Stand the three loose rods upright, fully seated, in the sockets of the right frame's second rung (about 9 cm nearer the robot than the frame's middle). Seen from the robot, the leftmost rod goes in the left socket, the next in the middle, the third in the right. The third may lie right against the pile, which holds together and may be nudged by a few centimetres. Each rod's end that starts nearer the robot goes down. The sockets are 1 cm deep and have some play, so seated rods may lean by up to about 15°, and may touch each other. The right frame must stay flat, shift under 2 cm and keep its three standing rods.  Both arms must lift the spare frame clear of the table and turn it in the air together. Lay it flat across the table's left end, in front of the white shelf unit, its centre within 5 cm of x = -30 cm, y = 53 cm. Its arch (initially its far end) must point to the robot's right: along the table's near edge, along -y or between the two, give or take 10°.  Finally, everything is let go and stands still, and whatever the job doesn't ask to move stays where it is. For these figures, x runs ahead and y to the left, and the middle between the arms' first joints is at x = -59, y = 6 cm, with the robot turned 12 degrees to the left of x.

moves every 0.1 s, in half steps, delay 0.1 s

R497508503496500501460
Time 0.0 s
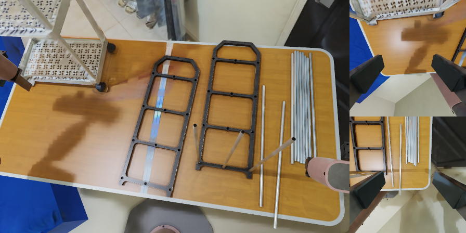C569 R569648272506596528598499482078e570647211 L372647334501600500598499478078e354634284

R489518506492498502460
R481540516486498503464
R475558524479498505484
R462580531471496506500
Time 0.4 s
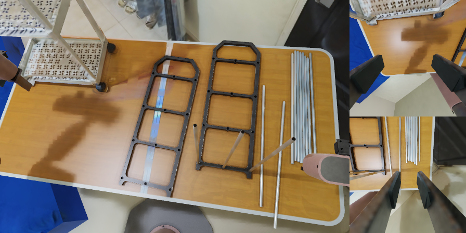C569 R568656275505598518598498482022e568647212 L372647334501600500598499478078e354634284

R455594538467496507500
R453600539463496508500
R451602539461496508500
R449602528471496506500
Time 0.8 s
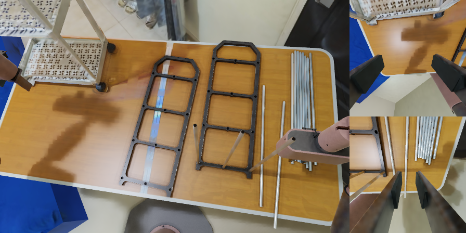C569 R560676283500600493599499484022e562647218 L372647334501600500598499478078e354634284

R449602517480496504500
R453586500490498502500
R459570489
R471548488
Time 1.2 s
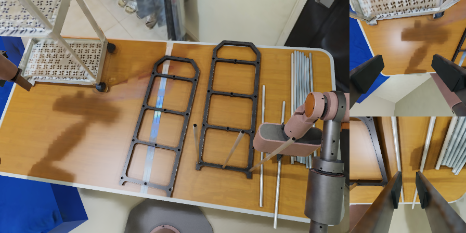C569 R551694285499599486599499484022e556647219 L372647334501600500598499478078e354634284

R481528490
R489512494
R493504497
R494502499
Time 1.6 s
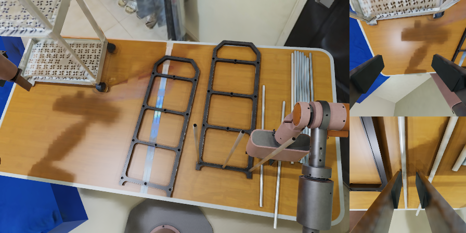C569 R549698284499599486599499485022e554649217 L372647334501600500598499478078e354634284

R496500499
R496500499
R496500499
R496500499
R496500499
R494500499
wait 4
R495504503
R491508504498498502500
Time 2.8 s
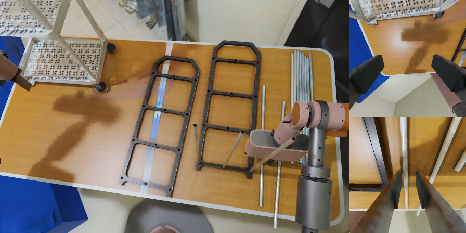C569 R548699284499599485599499485022e553649217 L372647334501600500598499478078e354634284

R492512502
R496512499
R498512498
R500512500
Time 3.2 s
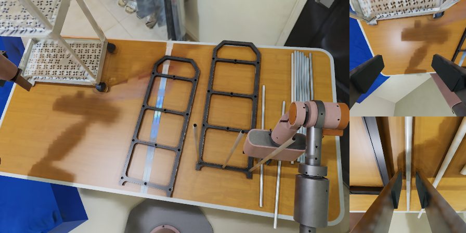C569 R547701285498599485599500485022e553649217 L372647334501600500598499478078e354634284

R500506500
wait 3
R500502500
R500504500502500498500
hold
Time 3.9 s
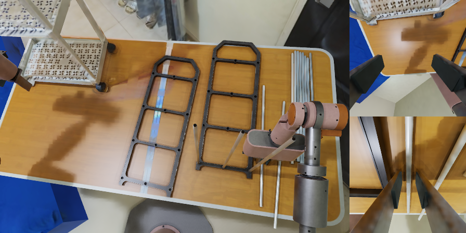C569 R547702285498599485599499486022e553649217 L372647334501600500598499478078e354634284

hold
hold
hold
R500500500500500500478
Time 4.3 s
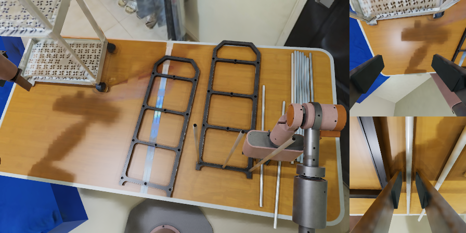C569 R547702285499599485599499486022e553649216 L372647334501600500598499478078e354634284

R500500500500500500478
R500500500500500500494
R500500500500500500494
R500500500500500500494
hold
R500496500
R500490500
R500476502
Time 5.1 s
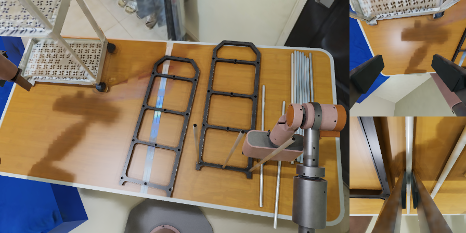C569 R547702284499599485599499486007e553649217 L372647334501600500598499478078e354634284

R500462502
R502446520512490510494
R506434536523478522494
R505426552533468530494
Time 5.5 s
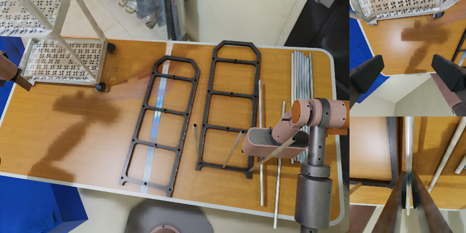C569 R546691288492599493600508496007e555648218 L372647334501600500598499478078e354634284

R511424561538462535494
R487430564541462536494
R465436563541462538494
R440450552541462538494
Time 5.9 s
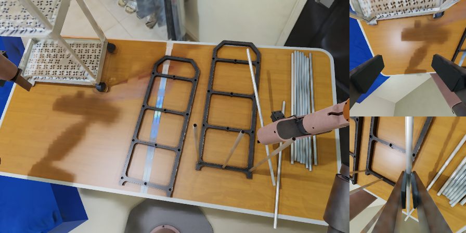C569 R544676301465592515590529531007e560647218 L372647334501600500598499478078e354634284

R422462546541462538494
R413468543539460539494
R415470541539460539494
R415468541539460539494
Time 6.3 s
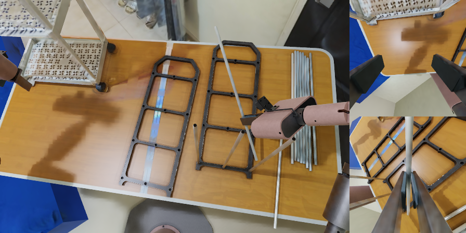C569 R527669311435572525565535567007e557647220 L372647334501600500598499478078e354634284

R413468541537462539494
R413466541537460539494
R412466540537460539494
R413468541526472527494
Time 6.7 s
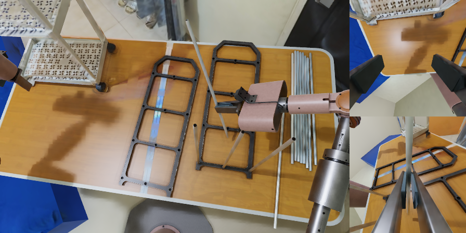C569 R508663319412544518531524592007e551644227 L372647334501600500598499478078e354634284

R411472544514484517494
R440500525508492508494
R472530504
R491530496
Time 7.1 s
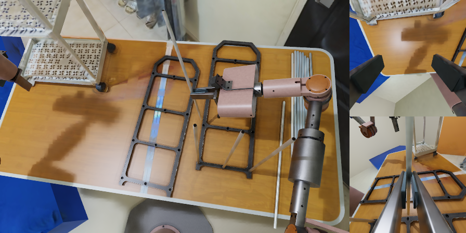C569 R495661325407535514522519596007e546640235 L372647334501600500598499478078e354634284

R499516496
R502506500
hold
hold
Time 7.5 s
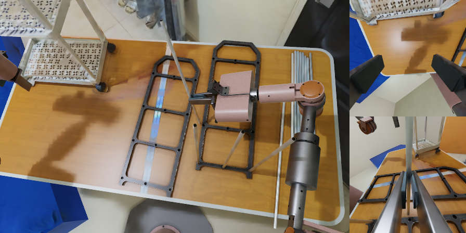C569 R494664324407535514522520596007e546640234 L372647334501600500598499478078e354634284

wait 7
R512502497
R521506495498500498494
R519510494
R510514490
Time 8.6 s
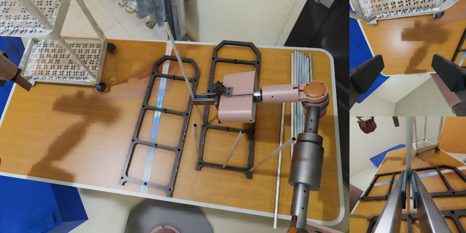C569 R497665323408536514522520595007e547640233 L372647334501600500598499478078e354634284

R505518495
R502518502
R502510502
hold
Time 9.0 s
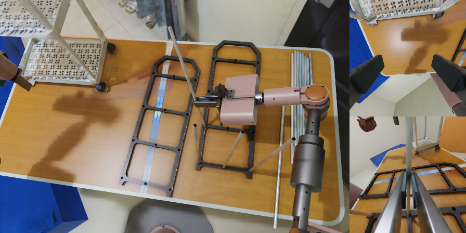C569 R498667323407535514522521595007e548641233 L372647334501600500598499478078e354634284

hold
hold
R497504503
R491504504
R489504506
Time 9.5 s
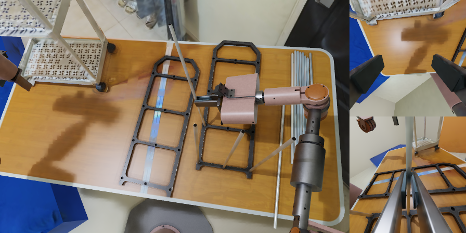C569 R498668324408535514522521595007e548640234 L372647334501600500598499478078e354634284

R492504508
R499508506
R505510503
R509502484513500503494
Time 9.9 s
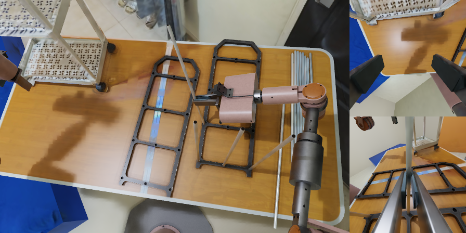C569 R498669325408536514522520595007e548641233 L372647334501600500598499478078e354634284

R511498467526500507494
R508500463524502509494
R509502465522502507494
R504502479511502504494
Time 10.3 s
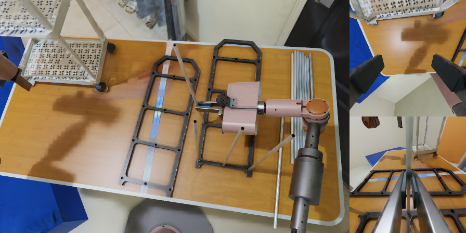C569 R499669318406528520522502598007e547645226 L372647334501600500598499478078e354634284

R501502494
Re510500498
hold
hold
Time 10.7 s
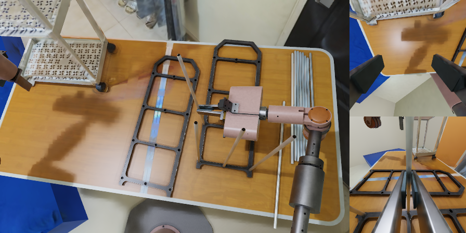C569 R500669318406527521522501597007e547646223 L372647334501600500598499478078e354634284

hold
hold
R500500498500500500516
R500500500500500500516
R512496497500500500508
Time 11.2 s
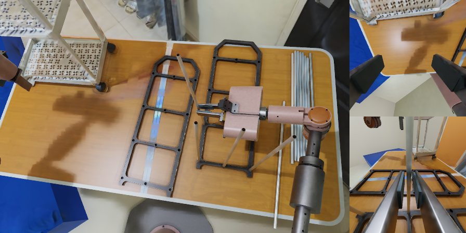C569 R500669317406527521522501597022e548646223 L372647334501600500598499478078e354634284

R521492495
R549486489
R572480484
R589488478483516489500
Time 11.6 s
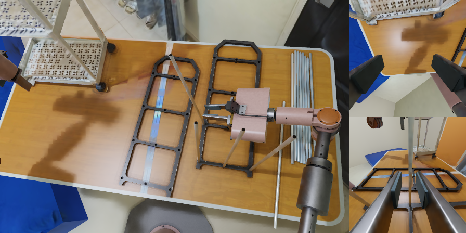C569 R508667315406528520522502598022e552647220 L372647334501600500598499478078e354634284

R596498473466532477500
R594516463463538471500
R591530458461538470500
R588536454460538468500
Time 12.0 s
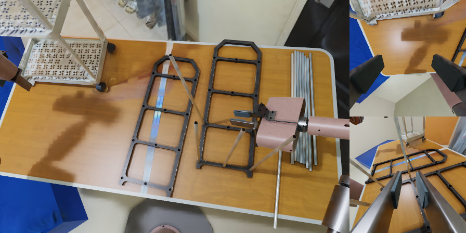C569 R528670308421552532549524584022e559650210 L372647334501600500598499478078e354634284

R588534452460540468500
R577530440461540470500
R566528426459538470500
R551522413458538468500
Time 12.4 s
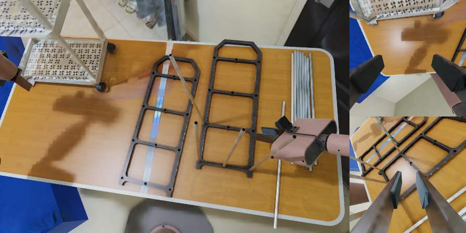C569 R545677296445577532578532554022e563652200 L372647334501600500598499478078e354634284

R539516408458538468500
R532512403459538470500
R530512403459538470500
R530512403459538470500
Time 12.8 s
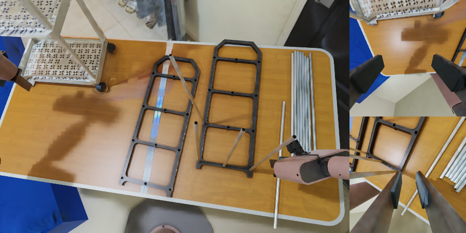C569 R553680275473595516595525517022e564652195 L372647334501600500598499478078e354634284

R530512403457538471500
R523524409457538471500
R514536415457538471500
R493556450476520483500
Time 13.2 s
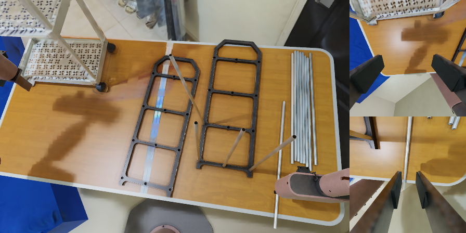C569 R560685255496599489598502481022e563653192 L372647334501600500598499478078e354634284

R472570486493504495500
R474554495
R484534499
R492516502
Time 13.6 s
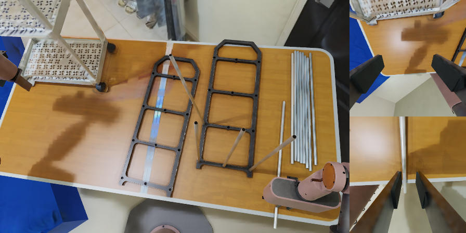C569 R556697253498599485598499479022e559654189 L372647334501600500598499478078e354634284

R496504499
hold
hold
R494510501
R490518500
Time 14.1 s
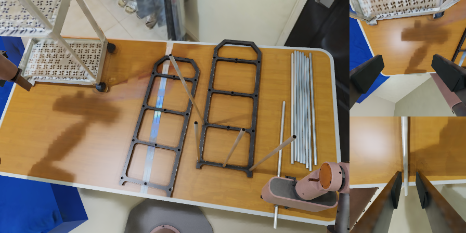C569 R555698254498599485598499479022e558655189 L372647334501600500598499478078e354634284

R491518498
R496516499
R498514500
R498512500
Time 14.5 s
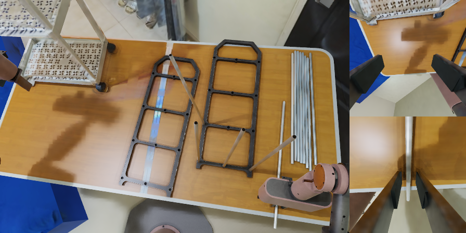C569 R554701253498599485598499479022e557655187 L372647334501600500598499478078e354634284

R500506500
hold
hold
hold
R498500500500500502478
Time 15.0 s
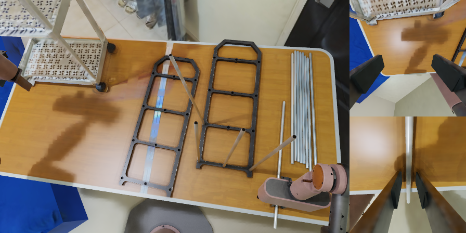C569 R554702253498599485598499479022e557655187 L372647334501600500598499478078e354634284

R498498500500500500478
R500498500500502500494
R502498500500502500494
R500500500500500500494
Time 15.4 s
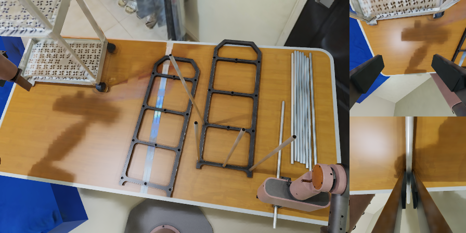C569 R554702253497599485598499479007e557655187 L372647334501600500598499478078e354634284

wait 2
R500494500
R500490500
R500476502
R501462504
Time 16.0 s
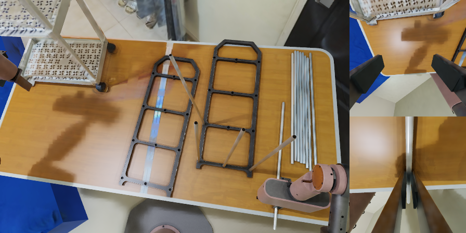C569 R554700252497599484598499479007e557655188 L372647334501600500598499478078e354634284

R505456534512488510494
R509454559525476519494
R511456579537468527494
R516460591542462532494
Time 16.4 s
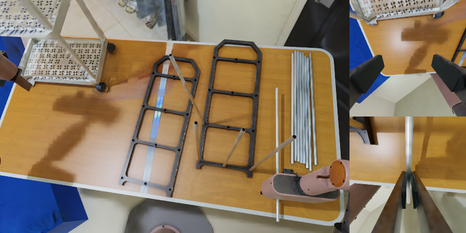C569 R553691263485599499599514497007e561654192 L372647334501600500598499478078e354634284

R512462592542462532494
R508462592544462533494
R480468588544462533494
R457472583542462534494
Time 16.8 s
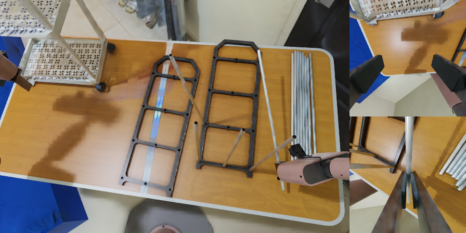C569 R554683283460589522588532535007e565652195 L372647334501600500598499478078e354634284

R438476575541460536494
R431480570541460536494
R427480567543460536494
R427480567543460536494
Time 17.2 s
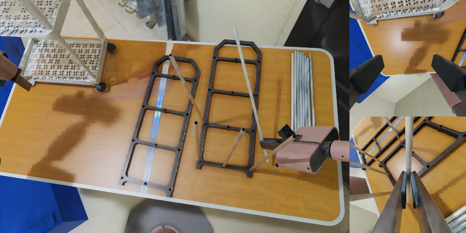C569 R540679298431566529562533571007e564650204 L372647334501600500598499478078e354634284

R427480569540460534494
R427478569540460534494
R425480570526472527494
R425484571514484517494
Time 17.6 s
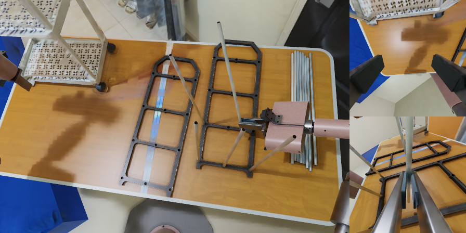C569 R526676312412541522533521592007e561646218 L372647334501600500598499478078e354634284

R452508543508490508494
R479532515
R490528502
R500516498
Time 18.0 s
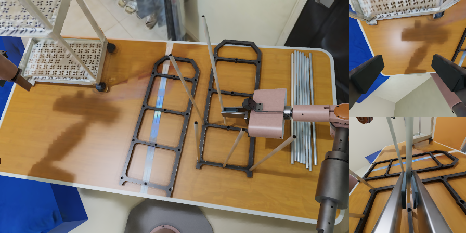C569 R518679318409537519528519594007e559643227 L372647334501600500598499478078e354634284

R502506500
hold
hold
hold
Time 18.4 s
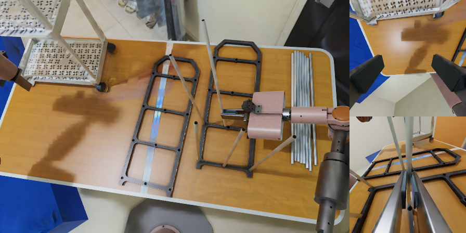C569 R518680317409536519528519594007e559643226 L372647334501600500598499478078e354634284

R511502495502502500494
R523506491
R518512490
R512514491
R505516495
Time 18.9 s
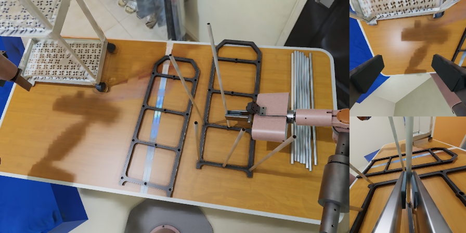C569 R521682316409537520528518594007e560643225 L372647334501600500598499478078e354634284

R502518502
R500510502
hold
hold
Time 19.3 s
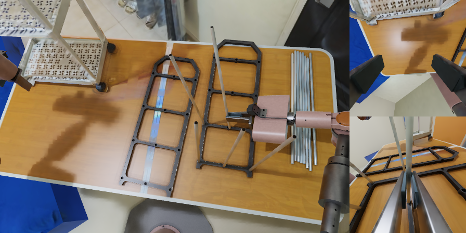C569 R521683316409536521528518594007e561643226 L372647334501600500598499478078e354634284

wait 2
R497502503
R491504504
R489504506
R492504510
R499508506
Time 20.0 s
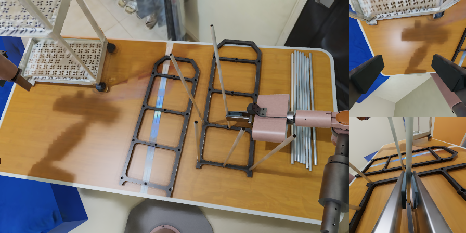C569 R521683318409536521529518594007e561643226 L372647334501600500598499478078e354634284

R505512503
R508510492513502501494
R510508481525502503494
R501502475526502507494
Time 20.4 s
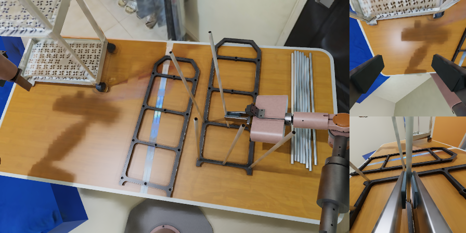C569 R521685316409533524529509595007e560644224 L372647334501600500598499478078e354634284

R494504475524502505494
R495502485511502504494
R497502495
hold
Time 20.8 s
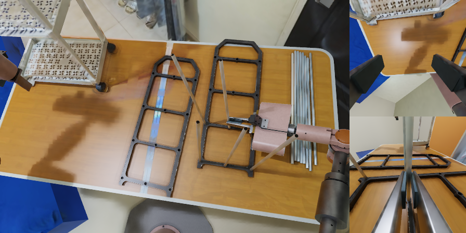C569 R522685313409528529530499595007e559647218 L372647334501600500598499478078e354634284

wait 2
R500500500500500500514
R500500500500500500514
R511498495500498500507
R521492493
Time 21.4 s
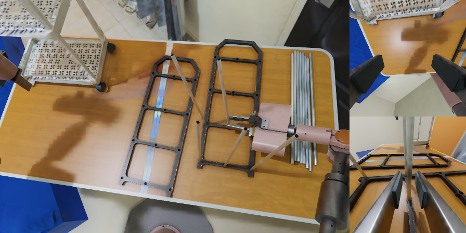C569 R522686313408528528530500596020e559647217 L372647334501600500598499478078e354634284

R539486490493506495500
R554484486488512492500
R560486483476524483500
R558490483462536474500
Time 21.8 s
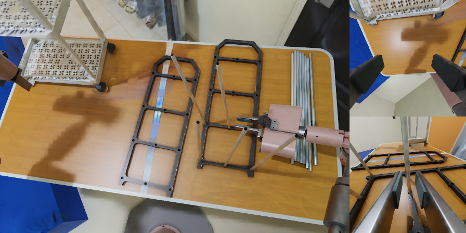C569 R531683310413538533539511591020e561649212 L372647334501600500598499478078e354634284

R558492483461538470500
R559494481461538470500
R561496481458536468500
R559498481458536468500
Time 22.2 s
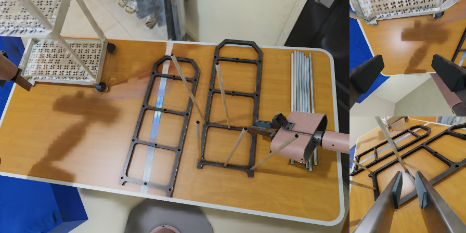C569 R544683306436566538568527568020e564651204 L372647334501600500598499478078e354634284

R560500483459536470500
R560500483459536470500
R560500485458536468500
R560500483457536471500
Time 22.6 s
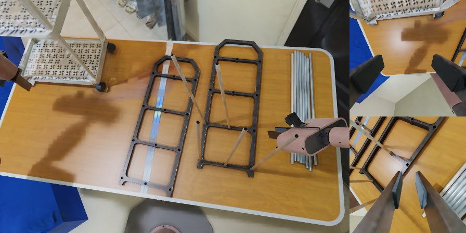C569 R557684302463589527590527535020e567648208 L372647334501600500598499478078e354634284

R558500483457538471500
R558502485457538471500
R546520488457536471500
R536534488457536472500
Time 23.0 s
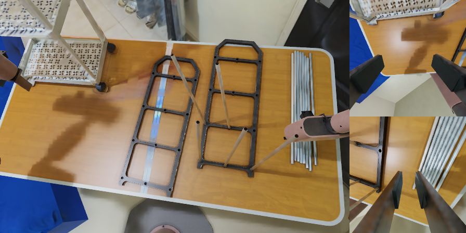C569 R571686298489599503599511498020e569644220 L372647334501600500598499478078e354634284

R513544493467526481500
R494550499477516487500
R488542503489508494500
R490530502
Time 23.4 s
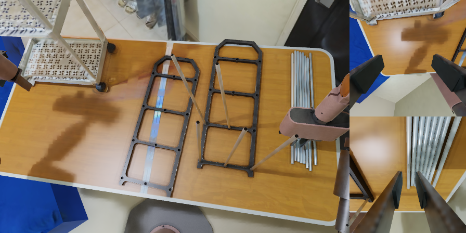C569 R571696296498599485599499483020e566640228 L372647334501600500598499478078e354634284

R496514501
R498504500
hold
hold
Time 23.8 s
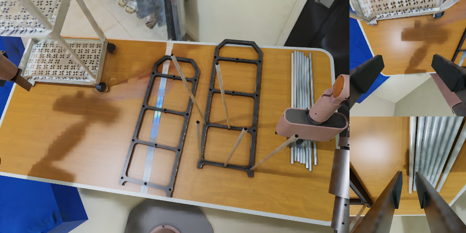C569 R571697297498599485599499483020e565641228 L372647334501600500598499478078e354634284

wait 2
R490508502
R480518502
R486518501
R496516499
R495508495
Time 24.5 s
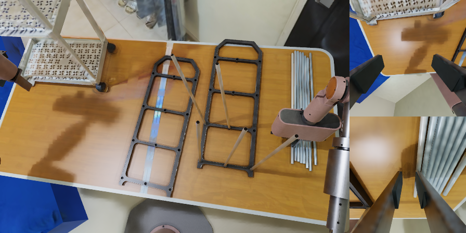C569 R568700298498599486599500483020e564641228 L372647334501600500598499478078e354634284

R490500490
R482500483
R476502476
R481502480
